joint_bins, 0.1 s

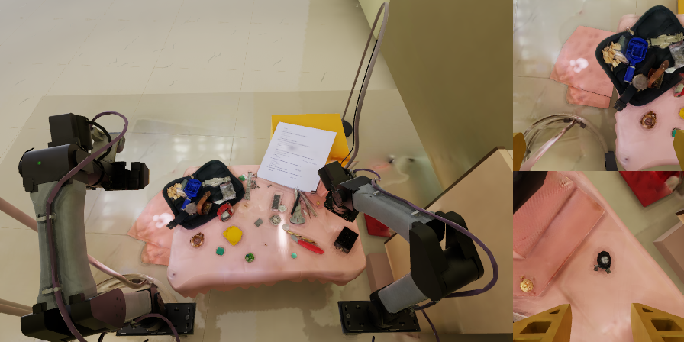R joints 22 90 55 -42 20 57, 305 -246 68, 32 -24 -92, -60 -80 0, 34. L joints 13 76 99 -84 6 11, 272 355 314, 48 1 -88, 2 -100 0, 93. Camera -114 20 894, 57 1 -82, -1 -100 -1

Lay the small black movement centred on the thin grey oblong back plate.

129 133 129 129 130 136 91 128 128 128 128 128 128 255
